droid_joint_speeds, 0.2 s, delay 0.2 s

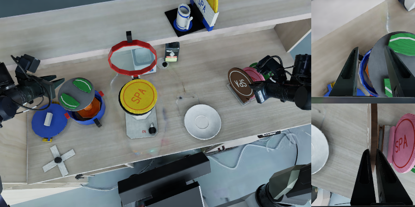R joints -28 85 -37 -6 27 -34, 322 -412 174, 60 12 -79, 26 -96 5, 6. L joints -4 124 -100 6 -34 23, 554 212 184, 54 -61 -59, -68 -72 12, 32. Camera 140 0 792, 34 -12 -93, -32 -95 0

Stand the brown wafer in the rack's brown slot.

[-0.21, 0.11, -0.07, 0.03, 0.14, -0.01, 0.98, 0.00, 0.00, 0.00, 0.00, 0.00, 0.00, 0.69]
